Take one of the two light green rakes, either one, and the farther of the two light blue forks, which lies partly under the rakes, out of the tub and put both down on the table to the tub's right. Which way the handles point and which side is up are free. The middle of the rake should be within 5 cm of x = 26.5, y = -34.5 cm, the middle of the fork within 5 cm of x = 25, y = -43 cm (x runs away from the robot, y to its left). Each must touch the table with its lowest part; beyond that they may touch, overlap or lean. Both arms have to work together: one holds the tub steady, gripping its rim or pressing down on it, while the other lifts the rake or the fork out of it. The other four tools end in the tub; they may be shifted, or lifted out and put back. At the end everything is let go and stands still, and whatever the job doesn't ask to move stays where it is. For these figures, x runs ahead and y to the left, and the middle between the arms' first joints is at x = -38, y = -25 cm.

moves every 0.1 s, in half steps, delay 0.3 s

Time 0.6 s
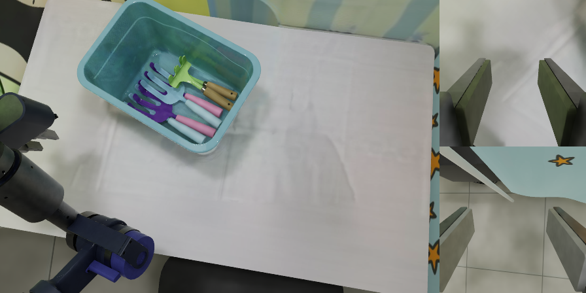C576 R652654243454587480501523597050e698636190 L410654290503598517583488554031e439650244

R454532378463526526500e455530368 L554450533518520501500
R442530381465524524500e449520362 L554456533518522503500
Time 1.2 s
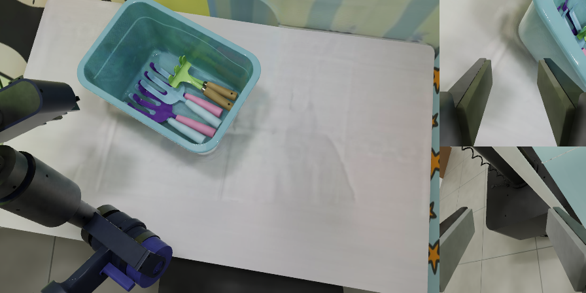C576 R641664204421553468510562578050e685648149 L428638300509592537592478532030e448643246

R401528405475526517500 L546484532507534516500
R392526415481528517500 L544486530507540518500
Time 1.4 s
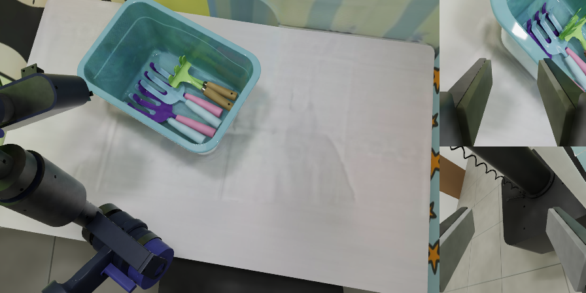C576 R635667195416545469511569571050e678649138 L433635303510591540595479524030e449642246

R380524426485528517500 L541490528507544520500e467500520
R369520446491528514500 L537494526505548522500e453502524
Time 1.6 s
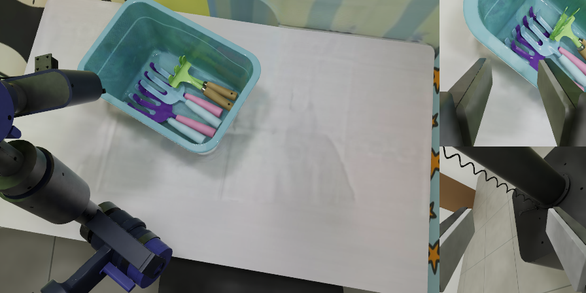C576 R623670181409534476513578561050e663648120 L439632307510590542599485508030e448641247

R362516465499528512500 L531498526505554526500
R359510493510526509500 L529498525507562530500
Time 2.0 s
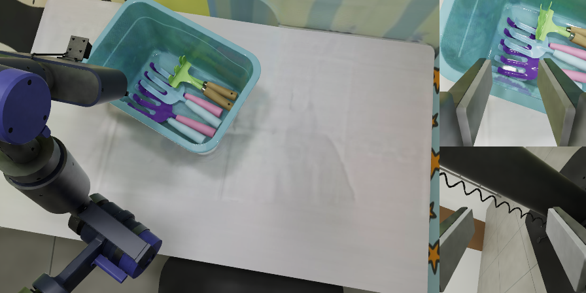C576 R596676167403522492515584552050e633640099 L448630313511590542596502473030e443641251

R375494564532520498500e427454480 L515500515512578537500e429498530
R388492576534518496500 L511500511512582539500e421496530
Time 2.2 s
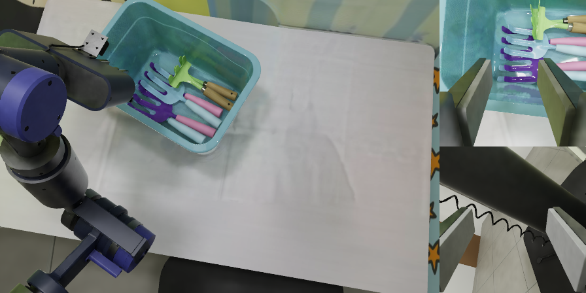C576 R581677168402520503518582555050e618635094 L452630315510590543586514450030e439640253

R394488585536518494500 L504502510512588541500
R400484593540516492500e450488504 L502500508512588543500
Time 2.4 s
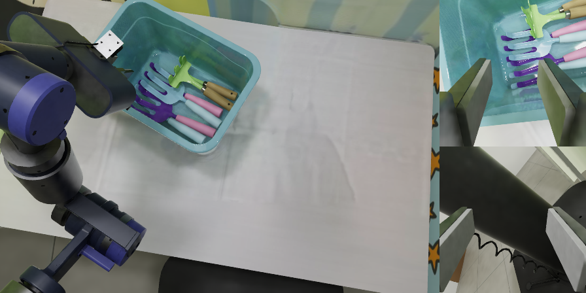C576 R567677173403520512523575563050e607630092 L454630317510590543565527429030e434640255

R407482597540514492500e476498505 L500498504512588543500
R413480598542512490500 L500496502510588544500
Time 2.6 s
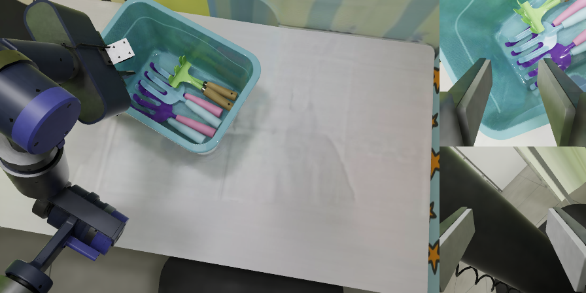C576 R555676182404520521529565571050e599627091 L455630318511589544533538414030e425640258

R417478604543514488500 L498496502510586544500
R423476608543514488500e503536518 L498494502506582540500
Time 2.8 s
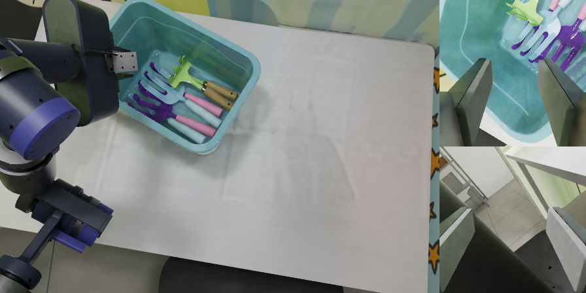C576 R544674192407519530536552578050e593626092 L456631318511589544494544411030e418638261

R427474606543512486500e507550528 L496492500504578538500
R433472607547510480500 L498490500500572534500e477464521
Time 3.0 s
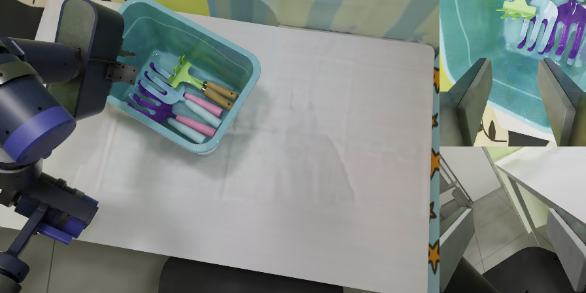C576 R535672203409518538542536584050e590627094 L456631318510589544457543421030e412636264

R439468609547510478500 L500490500496566532500e489462523
R447464609547512474500e503564552 L502486498491560526500
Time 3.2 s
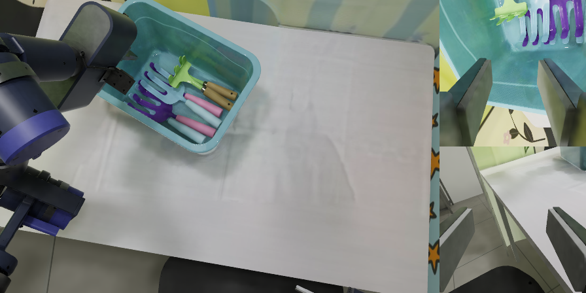C576 R529670212411516544546523586050e590630095 L456630318510590543434538435030e407633266

R453462608546510468500e507568558 L502486496487556523500
R467460606546510462500 L502484496483550521500
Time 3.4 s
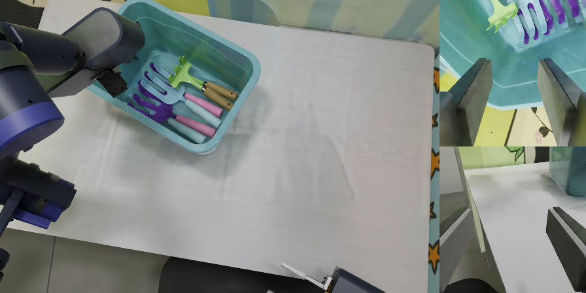C576 R522667223414515549550503586050e589635099 L456629318510591540414528457030e405629268

R475454605548512456500 L504482496481546519500
R485450599548512452500e491550567 L506478498479544513500
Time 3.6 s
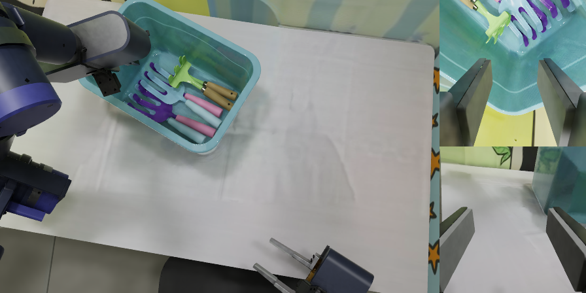C576 R516664235418514556554483582050e589641104 L456628317508593535404516479030e404625270

R495448594549512447500e495550570 L506480496477542511500
R500454580544512452500 L506480496478534509500
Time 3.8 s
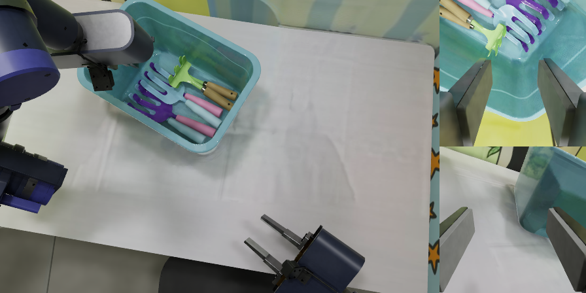C576 R511659249424517563551455573050e586648113 L457627316505597525400505502030e404618274

R503456570538512458500 L506482498480530507500
R503468552528508469500e502528548 L504488498484522505500
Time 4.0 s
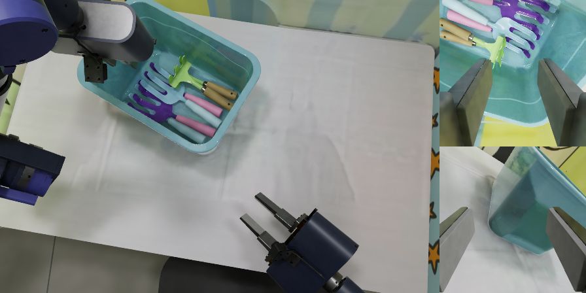C576 R510654259431519570542433561050e585653120 L457625316503599515402500518030e406613276

R502476536521506479500e512528539 L502490498490514502500
R501488518511504489500 L502494500496508500500
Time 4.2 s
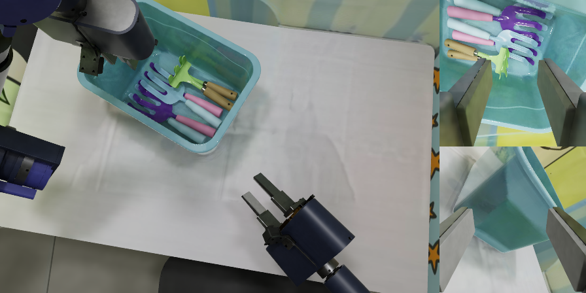C576 R510651266436519574534420550050e584656125 L457624315502600509404499527030e407609277

R498496504
hold
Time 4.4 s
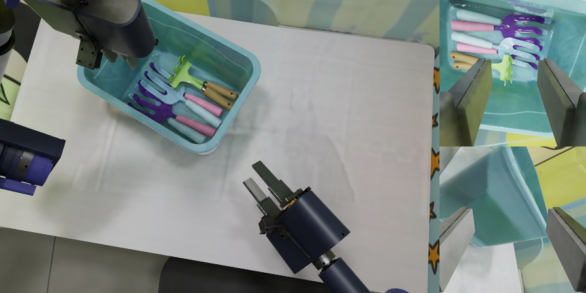C576 R511646272442518579523410537050e583659130 L458622315499600502407499537030e409605278

hold
hold
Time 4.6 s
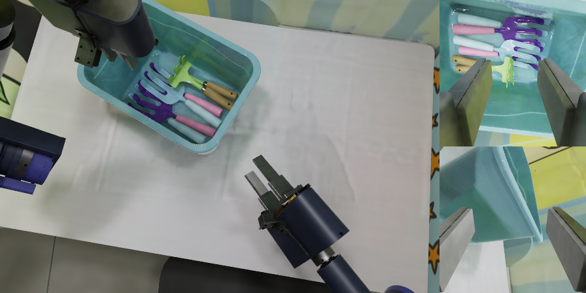C576 R511645274443517581521408534050e584661132 L458622315499600501408499539030e409604278

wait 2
R488502505504498496500e505510516
R459504518513494485500e516530549
R431504531527492475500e528548585
R424500538536492468500e535550604
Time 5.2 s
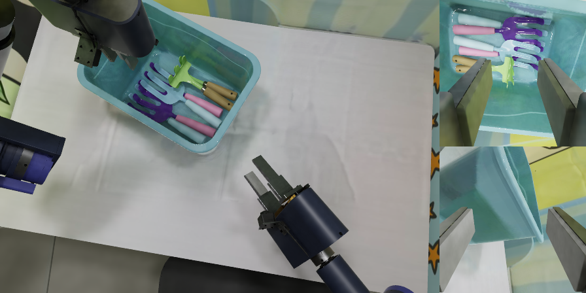C576 R510645274443517580520408534050e584661133 L458622315499600501408499539030e409604278

R436500537537492470500e533542600
R459498528525496481500e522524571
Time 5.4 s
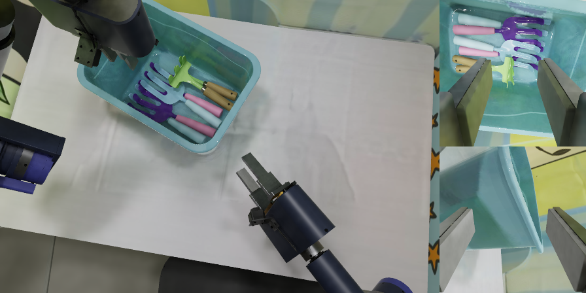C576 R504646276442516580513405528050e586665139 L458622315499600501408499539030e409604278

R485498513510498492500e509510530
hold
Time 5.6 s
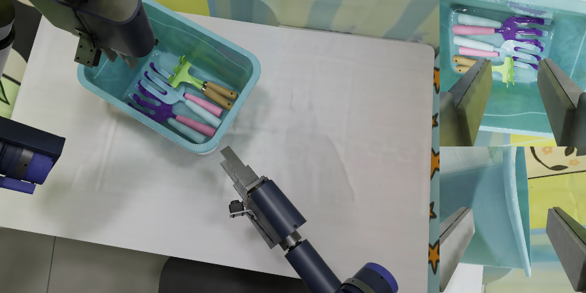C576 R498647279442513580504402518050e589669148 L458622315499600501408499539030e409604278

hold
hold
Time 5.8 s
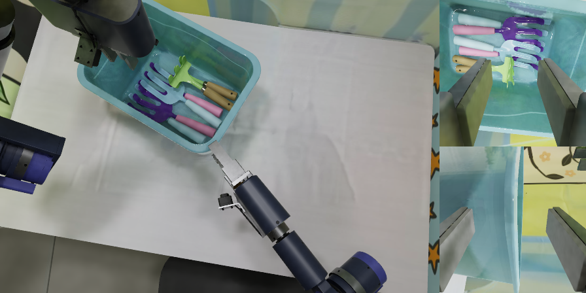C576 R493647282441510580496400509050e592672156 L458622315499600501408499539030e409604278

hold
L511522517500504502500
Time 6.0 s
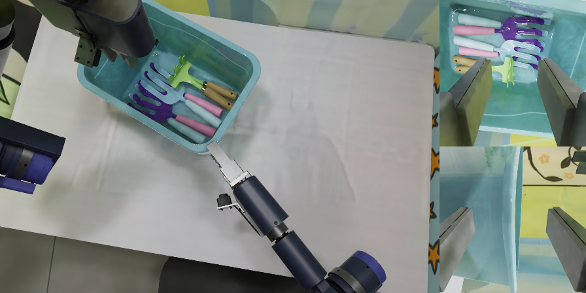C576 R493647282441509580495400508050e592672157 L458622315499600501408499539030e409604278

L522544535502508506500
L533570552507512512500
L539588568507514514500
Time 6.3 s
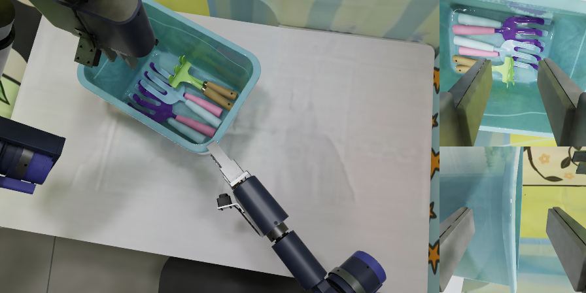C576 R493647282441509580495400508050e592672157 L458622315499600501408499539030e409604278

L539600566507514512500
L535602560507512512500
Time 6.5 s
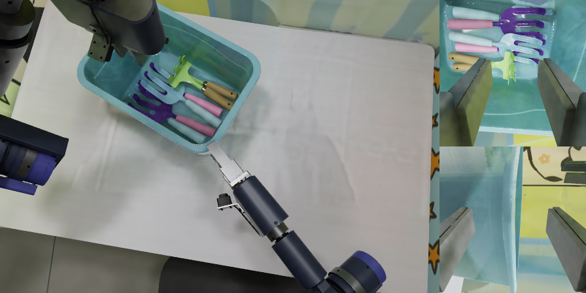C576 R493647282441509580494400507050e592672157 L461628320496600502410496544030e411604278

L524612539504508510500
L515620521502506506500
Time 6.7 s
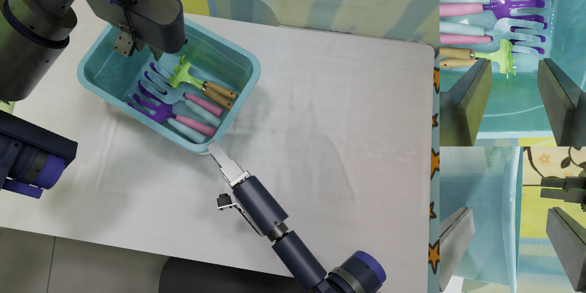C576 R493647282441509580494400507050e592672157 L466638328492600505413490549030e415605278

L506614508e491536488
L502600500e484532491
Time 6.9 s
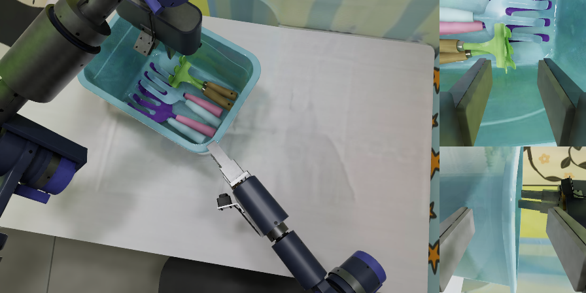C576 R493647282441509580494400507050e592672157 L469650334488599508416486552030e418607276

L496566500
L498536500
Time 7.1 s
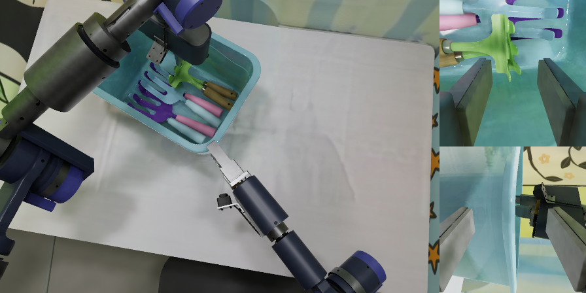C576 R493647282441509580494400507050e592672157 L470660336487599509417484553030e419610275

L500518500
L500504500
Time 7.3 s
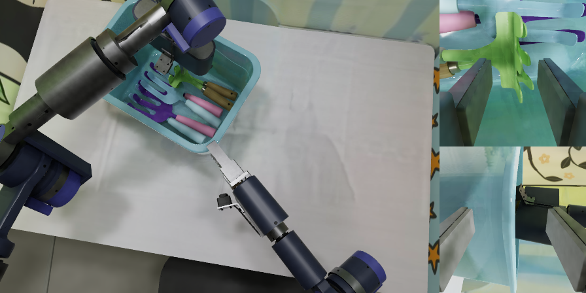C576 R493647282441509580494400507050e592672157 L471672335487599509418484554030e418614274

hold
hold
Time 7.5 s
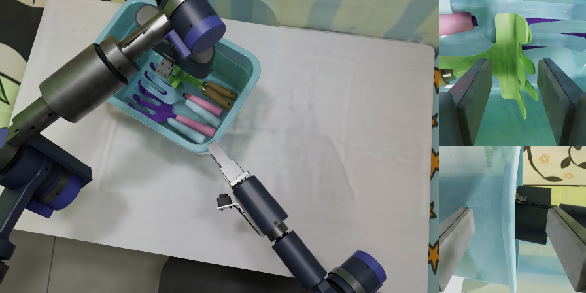C576 R493647282441509580494400507050e592672157 L471675336487599509417484554030e417616273

R498502504500500500460 L498504500500498500470
R496504508500500500460 L496508500500496500470
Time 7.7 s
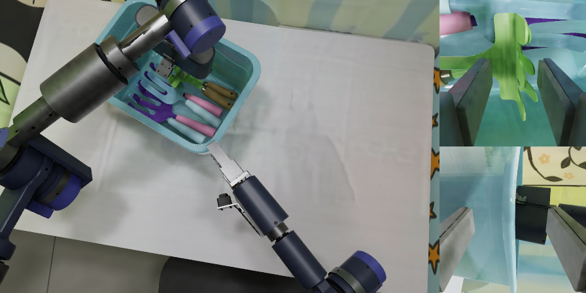C576 R493647282441509580494400507050e592672157 L471675336487599509417484554030e417616273

R498504504500500500469 L496506500500496500489
R500500500500500500485 L498502498500498500495
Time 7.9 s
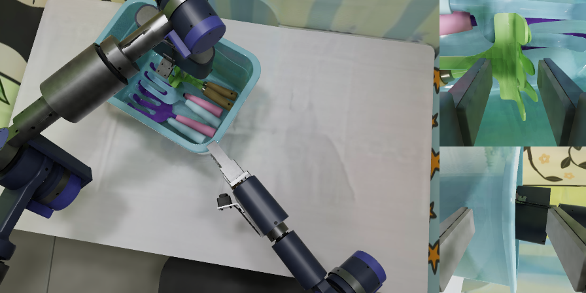C576 R493646283441509580494400507040e592672157 L471675336487599509417484554020e417616273

R500500500502500500492 L500500500500500500495
R500500500500500500492 L500500500500500500495
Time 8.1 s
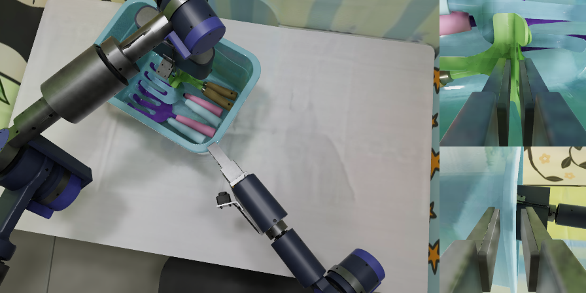C576 R492647283441509580494400507014e592672157 L471676336486599509417484553005e417616273

R500500500500500500492 L500476500
L500450500
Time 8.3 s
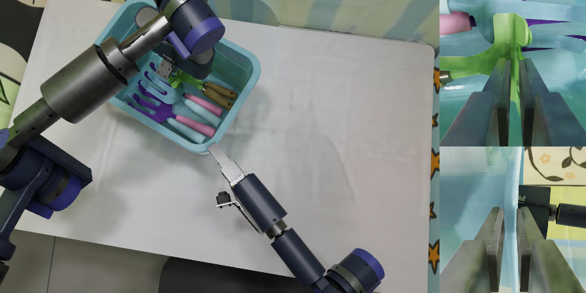C576 R492647283441509580495400508008e592672158 L471676336487599509416484553005e417616273

L500410500498498494495e489446521
Re515508517 L500382500496494490495e487430525
